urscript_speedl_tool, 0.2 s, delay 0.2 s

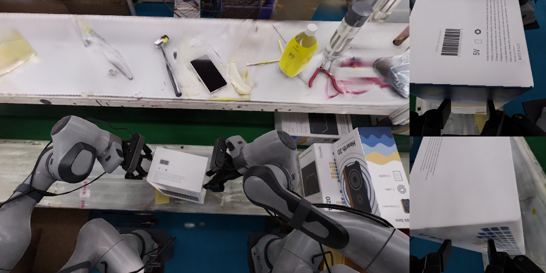R 10 871 176, -61 78 -15, 20 34 92, 51. L -198 873 223, 55 82 -14, -22 -1 -97, 51. Camera 1204, 0 93 37, 100 0 0

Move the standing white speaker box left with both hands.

speedl(in_tool([0.144, -0.021, 0.119, 0.00, 0.00, 0.00]), a=5) # right
rq_move(109) # right
speedl(in_tool([-0.148, 0.023, -0.112, -0.01, 0.02, 0.00]), a=5) # left
rq_move(110) # left
